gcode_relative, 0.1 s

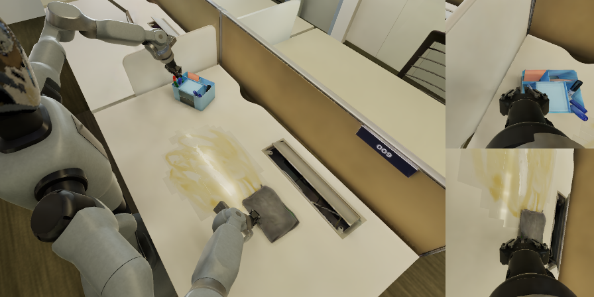R 463 -337 27, 54 9 -83, 82 13 55, 9. L 576 518 87, 32 12 -94, 42 -91 3, 15. Camera 165 -551 976, 32 49 -81, 84 -54 0

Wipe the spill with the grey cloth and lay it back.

T1 G91 G1 X2.0 Y26.0 Z1.0 A0.2 B-0.4 C2.5 S0.0
T2 G91 G1 X0.0 Y0.0 Z0.0 A0.0 B0.0 C0.0 S15.3
